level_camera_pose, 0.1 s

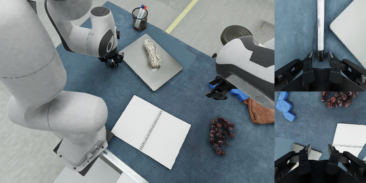R 274 592 280, -25 96 12, -43 0 -90, 46. L -136 781 513, 0 100 -2, 100 0 -7, 36. Camera 802, -1 91 41, 100 1 0
R569648320475596512457500410046 L466695378500600498600500493036

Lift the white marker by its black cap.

L467695379500600500600500493036
